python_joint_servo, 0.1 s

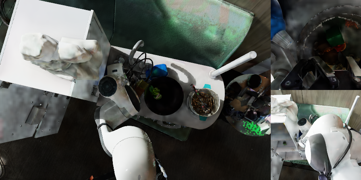R joints -37 35 18 -111 -43 153 -22, 623 -232 -13, 17 -22 -96, -54 80 -27, 55. Camera 406 -201 1051, 16 -6 -99, -33 -95 0
arm.servo_j([-0.651, 0.607, 0.312, -1.944, -0.749, 2.671, -0.376])
arm.gripper.move(0.055)

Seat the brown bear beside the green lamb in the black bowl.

arm.servo_j([-0.642, 0.611, 0.298, -1.947, -0.766, 2.698, -0.348])
arm.gripper.move(0.015)
